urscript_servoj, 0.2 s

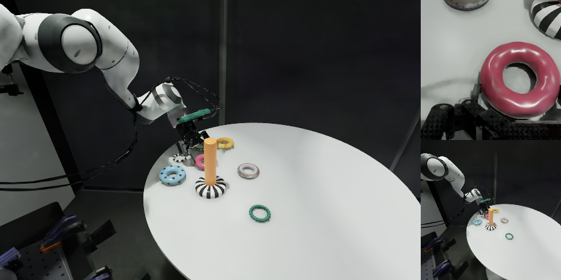R joints 19 56 0 -79 -43 112 -44, 665 65 16, -1 -67 -74, -100 2 0, 86. Camera 193 -485 512, 60 64 -49, 72 -69 -2
servoj([0.3234, 0.9742, -0.0079, -1.3874, -0.7577, 1.9629, -0.7748])
rq_move(4)

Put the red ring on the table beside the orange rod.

servoj([0.3278, 0.9905, -0.0105, -1.3731, -0.7596, 1.9633, -0.7688])
rq_move(32)
